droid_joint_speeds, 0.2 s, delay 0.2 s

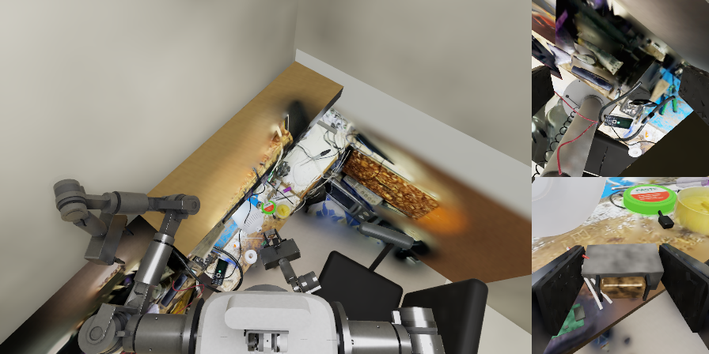R joints 90 -100 -117 -94 -15 37 8, 419 -9 22, 82 33 -46, 37 -93 -1, 50. L joints -1 102 -119 -114 129 140 34, 256 510 343, -4 2 -100, 100 -2 -4, 94. Camera 26 6 1325, 48 1 -88, 3 -100 0

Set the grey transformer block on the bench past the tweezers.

[0.01, 0.01, 0.00, -0.14, 0.06, 0.15, -0.06, 0.92, 0.00, 0.00, 0.00, 0.00, 0.00, 0.00, 0.00, 0.00]
